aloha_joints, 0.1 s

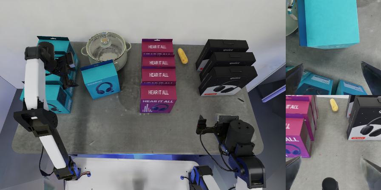R joints 6 41 69 -63 3 2, 214 -294 316, 79 2 -61, 3 -100 0, 88. L joints 12 121 129 -89 23 81, 437 325 205, 18 -35 -92, -94 -34 -6, 87. Camera -9 -2 945, 44 -2 -90, 3 -100 4
[0.204, 2.114, 2.253, -1.554, 0.394, 1.416, 0.99, 0.100, 0.720, 1.203, -1.104, 0.058, 0.031, 1.00]

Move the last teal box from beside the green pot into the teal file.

[0.189, 2.151, 2.266, -1.565, 0.408, 1.377, 1.00, 0.100, 0.720, 1.203, -1.104, 0.058, 0.031, 1.00]
